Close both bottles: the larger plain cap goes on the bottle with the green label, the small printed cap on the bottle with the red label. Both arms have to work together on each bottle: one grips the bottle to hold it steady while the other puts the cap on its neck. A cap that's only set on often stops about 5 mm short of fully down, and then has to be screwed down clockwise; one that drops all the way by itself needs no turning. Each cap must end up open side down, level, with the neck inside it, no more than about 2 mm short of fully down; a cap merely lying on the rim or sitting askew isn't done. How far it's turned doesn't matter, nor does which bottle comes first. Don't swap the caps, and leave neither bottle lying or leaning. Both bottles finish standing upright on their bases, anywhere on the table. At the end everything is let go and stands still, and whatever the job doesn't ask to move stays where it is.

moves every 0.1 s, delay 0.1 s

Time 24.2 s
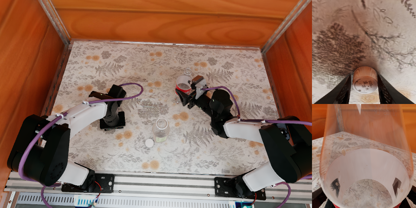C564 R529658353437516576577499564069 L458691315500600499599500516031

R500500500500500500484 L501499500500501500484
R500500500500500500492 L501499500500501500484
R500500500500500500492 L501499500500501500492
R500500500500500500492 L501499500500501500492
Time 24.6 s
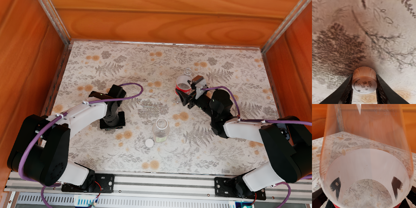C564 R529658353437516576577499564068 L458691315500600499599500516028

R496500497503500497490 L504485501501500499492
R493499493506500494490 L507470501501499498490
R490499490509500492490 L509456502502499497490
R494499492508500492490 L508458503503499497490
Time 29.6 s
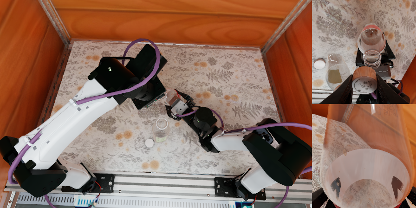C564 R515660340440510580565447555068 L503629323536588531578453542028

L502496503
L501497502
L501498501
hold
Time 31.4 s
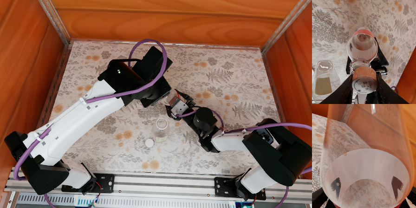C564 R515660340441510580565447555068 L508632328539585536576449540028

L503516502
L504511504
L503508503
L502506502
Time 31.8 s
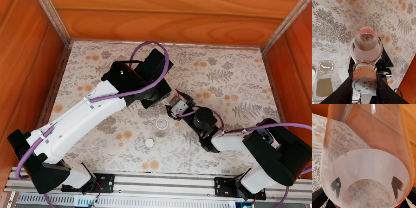C564 R516660340441510580565447555068 L508635328537586534577450540028

L502506502
L502506502
L502506502
L502506502
L501505502
L501504501
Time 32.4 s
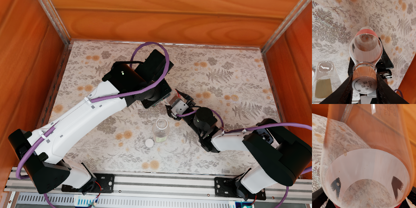C564 R516660340441510580565447555068 L508635328538586535577450540028

L501503501
L500503501
L500503501
L500503501
L500503501
L500503501
L500503501
L500503501
L500503500
L500503500505514507490
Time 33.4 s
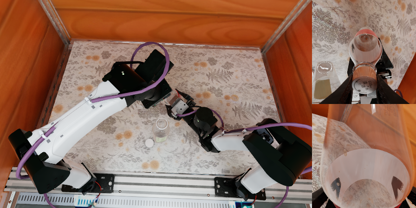C564 R516660340441510580565447555068 L508635328538586535576450540028

L500503500512529514490
L500503500517542519490
L500504500520549522490
L500503500521552523490
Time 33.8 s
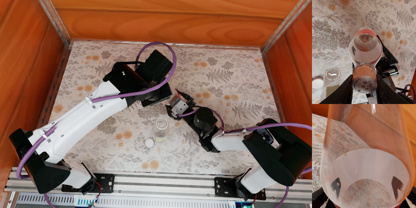C564 R516660340441510580565447555068 L509636328538586535588455515028

L500503500522553524490
L500503500522554524490
L501504500522555525490
L501504500522556525490
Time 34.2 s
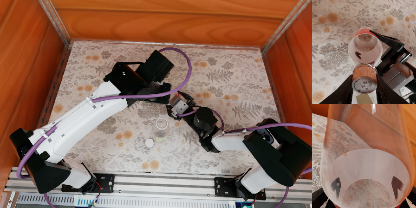C564 R516660341442511580565447554068 L509636328538586534590475464028

L501504500522556525490
R499500499 L502504500522557525490
R499500499 L501504500523557525490
R498500498 L501505500523557525490
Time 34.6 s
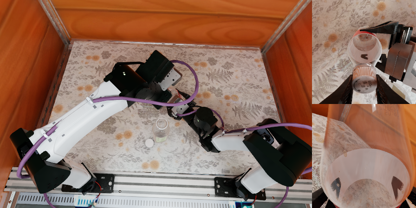C564 R516660341442511581566447554068 L509637328537586534563504422028

R498500498 L502507500523558526490
R496501496 L500500500500500500490
R495501496500496499490 L500500500500500500490
R495501495501496499490 L500500500498496498490
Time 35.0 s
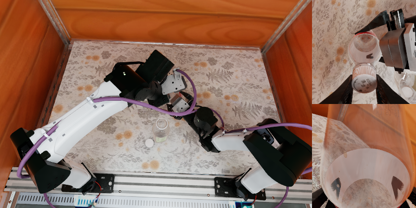C564 R517660341444510582567448553068 L510637328538586535537521409028

R495501496501497499490
R495501495500497499490
R495501496501497499490 L500500500499499499539
R495501496501497499490 L500500500499499499539
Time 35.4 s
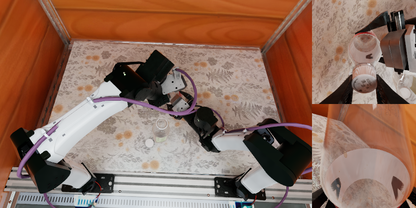C564 R517660341443511582567448553068 L510637328538586535539520410034

R496501496 L500500499499499500525
R497500497 L499501498
R497500497 L498501498
R497500498 L498501497
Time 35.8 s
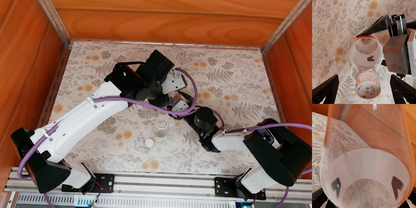C564 R516660341442511581565446554068 L510636329538585536540520410065

R497500498 L492488491497498500500
R498500498 L486476484494496500500
R498500498 L483470481494495500500
R504496504494499507490 L481471478492490496500
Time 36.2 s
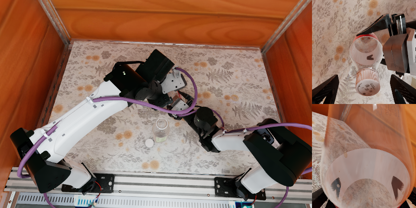C564 R516660341442511581564446554068 L510634328538586536542519411065

R510493511488499513490 L478481475489484494500
R515491516483499518490 L476486472487480492500
R518490520480500520490 L476484472487478490500
R512492516484501516490 L480487475490483493500
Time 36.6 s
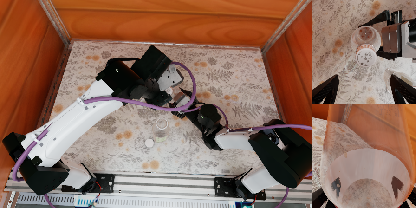C564 R519658343439512579568457559068 L507630326537586535555510417065

R511495515485501515490 L481490477490484494500
R510496515486501514490 L483493477490485494500
R510497515486500514490 L481494478490485494500
R506498511489500511490 L483493480492489496500
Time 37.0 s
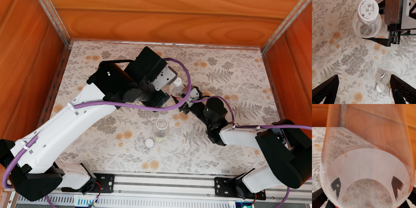C564 R524657347438513578573474563068 L504629323537586535568500427065

R505499510490500510490 L485491481493491496500
R504499509491500509490 L486492482494492497500
R504499510491500509490 L485492481494492497500
R504500511491500509490 L484492481494492497500
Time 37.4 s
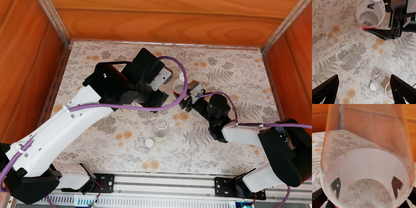C564 R526657349437514577575485564068 L503628322537586535575494434065

R504500511491500508490 L484492481494492496500
R504500511492501508490 L485493481494492497500
R503500510494501506490 L487493483495495498500
R501499508496501505490 L488493484496497499500
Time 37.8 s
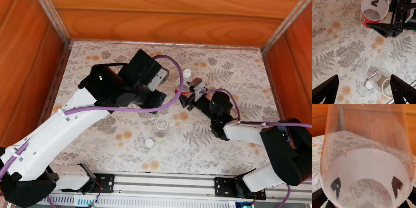C564 R528657350436515576576494565068 L501627321537586535580490440065

R500499508498501503490 L489494485497499500500
R499499507 L489494486
R499499507 L489494486
R499499507 L489494486
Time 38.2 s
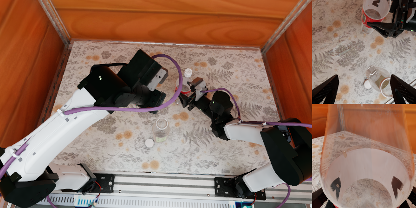C564 R528658350436516575576497565068 L501627320537586535581488443065

R500498508 L489494486
R500498508 L489494486
R500498507 L490494487
R500498506 L493497490
R500498506 L497500495
